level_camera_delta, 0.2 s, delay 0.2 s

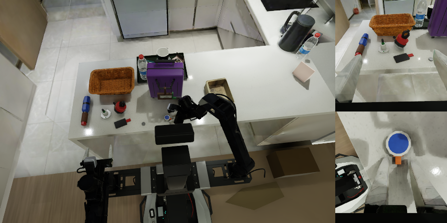R 6 1049 488, -59 78 20, 33 1 94, 28. L -332 834 235, -9 8 99, 100 -1 9, 99. Camera 1065, -2 89 46, 100 2 0

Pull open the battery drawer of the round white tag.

R498503501500500500472
